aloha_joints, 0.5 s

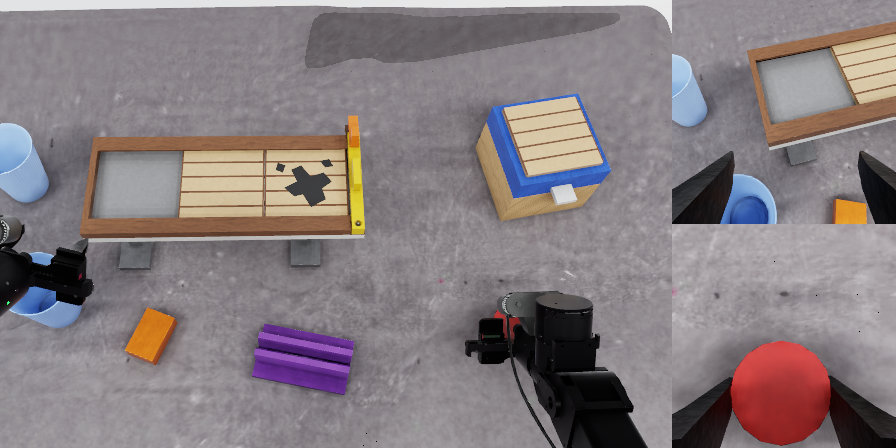R joints 1 55 21 -18 0 1, 248 -312 33, 59 -1 -80, -2 -100 0, 56. L joints -3 60 59 -39 8 8, 311 263 232, 74 -21 -64, -28 -96 -1, 71. Camera -13 -14 928, 43 -6 -90, -6 -100 4
[-0.047, 1.053, 1.024, -0.683, 0.144, 0.147, 0.81, 0.009, 0.952, 0.358, -0.322, -0.007, 0.014, 0.63]

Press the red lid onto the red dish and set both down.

[-0.047, 1.053, 1.024, -0.683, 0.144, 0.147, 0.82, 0.001, 0.963, 0.335, -0.232, -0.021, 0.000, 0.48]
